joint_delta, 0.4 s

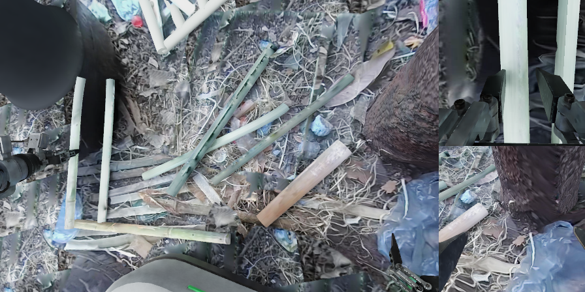R joints -121 49 42 113 34 -3 -8, 292 -330 210, 76 23 -60, 27 -96 -3, 101. L joints 22 -4 80 -83 -104 1 -1, 235 592 83, 31 6 -95, 22 -97 1, 29. Camera 334 -112 851, 4 30 -95, 25 -92 -28

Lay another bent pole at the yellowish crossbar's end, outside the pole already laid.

L589436444583484476520471
